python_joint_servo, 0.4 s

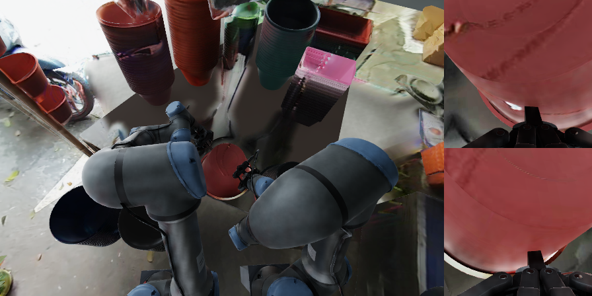R joints -61 -117 -151 26 83 -21, 445 -146 162, 46 12 -88, 67 -70 25, 0. L joints -84 -128 -98 -56 64 147, 611 16 166, -13 -45 -88, -68 69 -25, 0. Camera 126 -4 1070, 47 -4 -88, -4 -100 2
right.servo_j([-1.073, -2.046, -2.634, 0.447, 1.455, -0.369])
right.gripper.move(0.000)
left.servo_j([-1.467, -2.233, -1.702, -0.980, 1.115, 2.561])
left.gripper.move(0.000)

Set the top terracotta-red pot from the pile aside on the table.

right.servo_j([-1.068, -2.107, -2.626, 0.510, 1.455, -0.365])
left.servo_j([-1.467, -2.258, -1.703, -0.969, 1.109, 2.572])
